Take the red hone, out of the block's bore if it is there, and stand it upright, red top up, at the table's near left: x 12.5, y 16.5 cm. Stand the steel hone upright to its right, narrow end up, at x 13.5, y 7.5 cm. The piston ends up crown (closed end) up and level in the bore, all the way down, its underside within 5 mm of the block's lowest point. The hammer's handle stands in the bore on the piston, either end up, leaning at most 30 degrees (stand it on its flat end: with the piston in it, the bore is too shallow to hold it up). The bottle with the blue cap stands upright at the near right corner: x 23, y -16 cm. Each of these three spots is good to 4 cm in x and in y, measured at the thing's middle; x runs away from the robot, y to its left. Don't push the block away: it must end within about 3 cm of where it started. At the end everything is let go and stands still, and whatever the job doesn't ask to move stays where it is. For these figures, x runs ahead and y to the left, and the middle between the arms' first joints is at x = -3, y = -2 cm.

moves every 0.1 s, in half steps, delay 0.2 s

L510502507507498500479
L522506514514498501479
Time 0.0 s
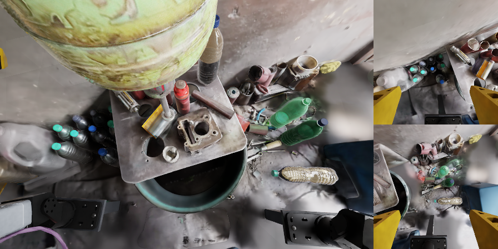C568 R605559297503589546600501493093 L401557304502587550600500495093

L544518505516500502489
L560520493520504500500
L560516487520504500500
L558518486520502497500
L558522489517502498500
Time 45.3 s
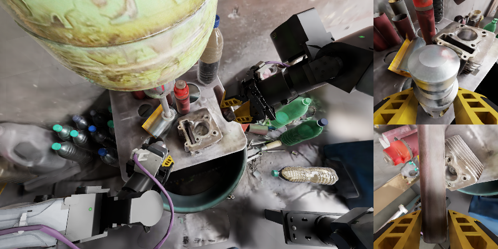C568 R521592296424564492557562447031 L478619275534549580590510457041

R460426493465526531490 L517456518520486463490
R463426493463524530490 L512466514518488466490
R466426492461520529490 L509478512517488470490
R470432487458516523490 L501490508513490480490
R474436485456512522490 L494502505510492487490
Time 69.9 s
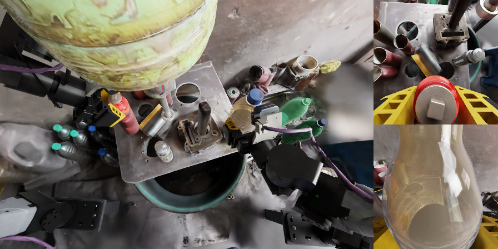C568 R536600299476526594597499525070 L455590295553584511530493405045

R516510499504508505490 L503476440522496484490
R514508498502508504490 L500482433522498481490
R515508496500508503490 L503486440524498481490
R515508496500506503490 L506488452524498481490
R515508496500506500490 L511500468524498481490
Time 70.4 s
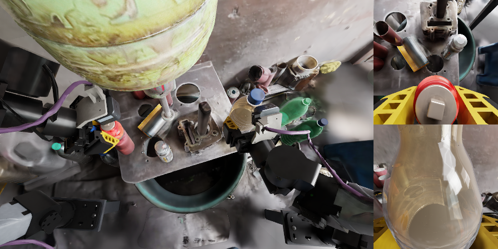C568 R536600299477523595597501524070 L452594279553584512531494405045

R515508496500506500490 L515506484523500480490
R515508496500506500490 L519500502523500480490
R514508495 L522492517524500478490
R511508496 L529484529527500477490
R510508497 L531482533528500476490
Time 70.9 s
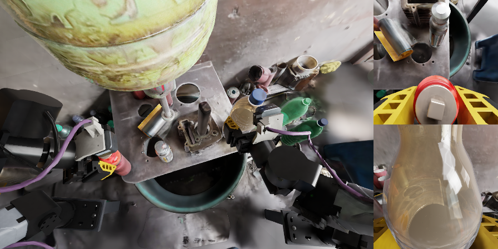C568 R536600299478522595597502522070 L449604269551585510531493405045

R507508498 L531484533528500476490
R506508499 L530474530527500477490
R504508498 L527474527526502479490
R504508498 L523480522520502483490
R504508498 L520486520519502484490
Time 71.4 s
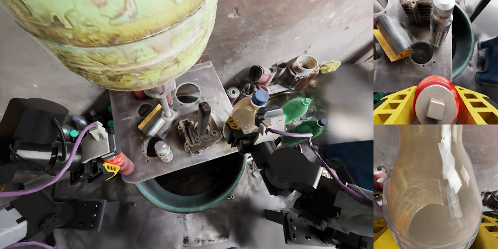C568 R537600299479522595598503521070 L450607270553584513531495405045

R503508500 L518492516516502485490
R503508500 L516492515515502486490
R503508500 L513496510511500488490
R503508500 L509500504509500492490
R503508500 L508502503509500492490
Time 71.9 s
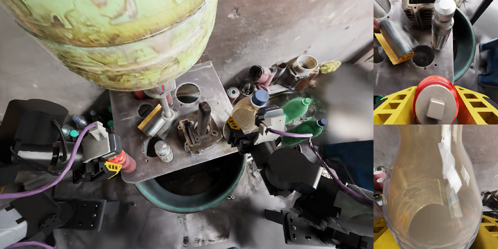C568 R537600299479522595598503521070 L451607271555582515531497405045

R503508500 L508502503508502493490
R503508500 L508500503508502493490
R503506500 L509500504506502492490
R501506498 L508500503506500492490
R501506498 L508500503506500492490
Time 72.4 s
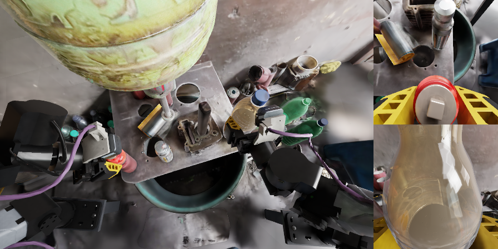C568 R537600299479522595598503521070 L451607271555582516531497405045

R501506498 L508500503505500494490
R503506500 L506500502
R503506500 L506500502
R501506498
R501504498
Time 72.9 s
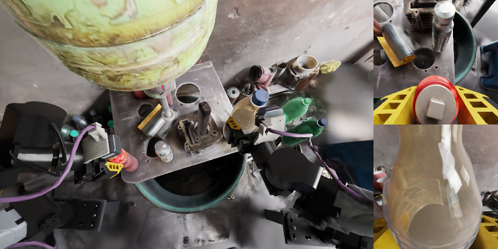C568 R537600299479522595598503521070 L452607271558580518531499405045

R501504498
R503504500
R501504498
R501504498498500499524 L498500499500500500528
R501504498498500499524 L498500499500500500528
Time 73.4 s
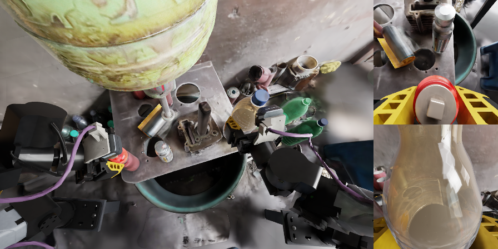C568 R537600299479522595598503521070 L452607272558579518531499405045

R501504498498500499521 L498500499500500500524
R489478504506500512500
R484468508508500519500 L497502498
R486468509508500519500 L497502498
R498470493506504515500 L486496485495504504500
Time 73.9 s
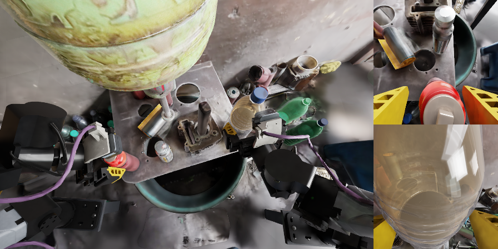C568 R539605298481528594598494521092 L452607272559579518531499405072

R508472479506508512500 L476488475494508505500
R517470458504508511500 L461470466493512502500
R524476441502508507500 L448448466496512502500
R531486435499508502500 L445434474500510500500
R531496441497508498500 L450438473500508500500
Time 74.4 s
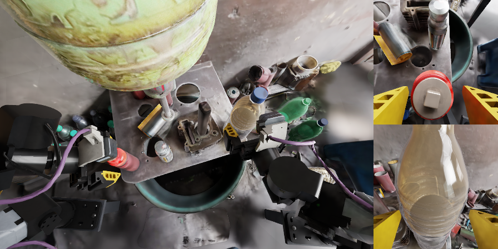C568 R539598292481522596598500520092 L448605269559579516530497405072

R531500451496508495500 L457454471498508503500
R528510469495508494500 L471470471495508504500
R524508475495506494500 L478476479496506502500
R517504478496504495500 L482478487
R510494477498500499500 L483476492499500502500
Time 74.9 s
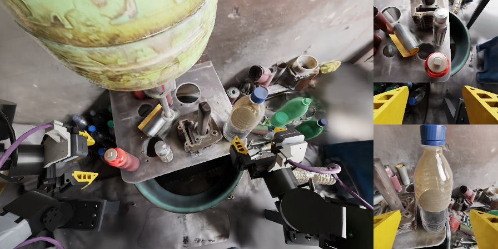C568 R542596284482522596598500518092 L441597268559579517530498405072

R506490479 L488476493
R505488484 L489476494500500500500
R501486486499500504500 L492482494
R498480486501498506500 L495484494
R497478488500498507500 L496484492
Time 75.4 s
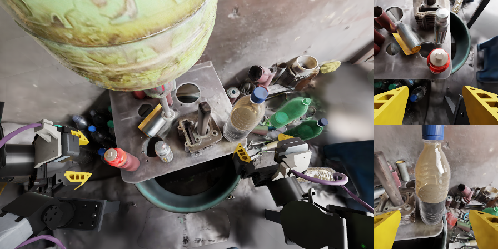C568 R543596279481523595598498520092 L438595268558579519532500405072

R497480490500498507500 L498484493
R499484494 L498484493
R500488497 L496484495
R498490499 L496488495
R498488499 L498494496
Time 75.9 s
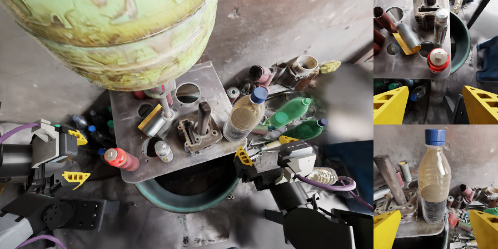C568 R542594278479523595598499521092 L438593268559579519531500405072

R498488499 L501500496
R498490499
R498492499
hold
hold
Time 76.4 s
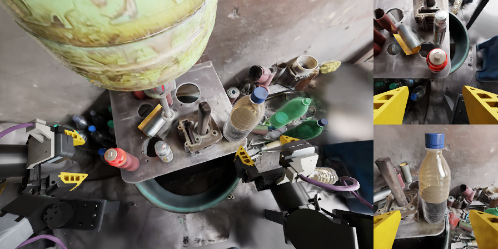C568 R542593278479522595598501521092 L438593267559579519531499405072

hold
hold
hold
hold
hold
